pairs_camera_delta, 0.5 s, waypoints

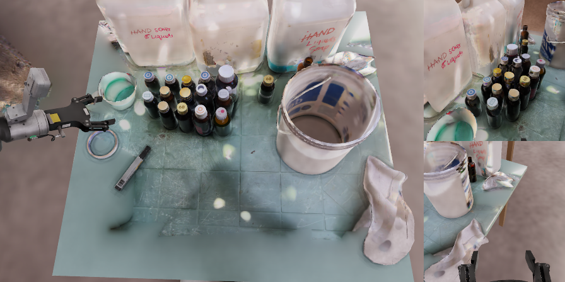R 587 93 536, -33 -46 83, 89 -45 10, 70. L -277 -78 796, 74 -24 63, 52 79 -32, 70. Camera 853, -8 -35 -94

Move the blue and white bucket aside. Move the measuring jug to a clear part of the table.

L: position x=+40 y=-20 z=+31 rotation rx=+3.0 ry=-5.6 rz=+14.6
